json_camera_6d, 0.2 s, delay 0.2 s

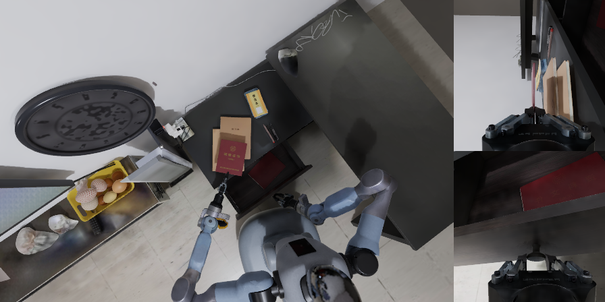R 294 273 1594, -60 -18 78, 74 -50 45, 30. L 6 122 1434, 34 -93 13, 0 14 99, 3. Camera 1518, -1 -12 -99
{"right": {"position": [0.294, 0.273, 1.594], "rotation": [-0.306, -0.848, -0.432, 0.743, -0.497, 0.449], "gripper": 0.030}, "left": {"position": [0.006, 0.122, 1.434], "rotation": [0.940, 0.338, -0.046, -0.002, 0.140, 0.990], "gripper": 0.003}}

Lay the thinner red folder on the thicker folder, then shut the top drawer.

{"right": {"position": [0.294, 0.273, 1.594], "rotation": [-0.306, -0.849, -0.431, 0.743, -0.496, 0.449], "gripper": 0.000}, "left": {"position": [0.081, 0.162, 1.423], "rotation": [0.751, 0.655, -0.082, 0.006, 0.116, 0.993], "gripper": 0.000}}
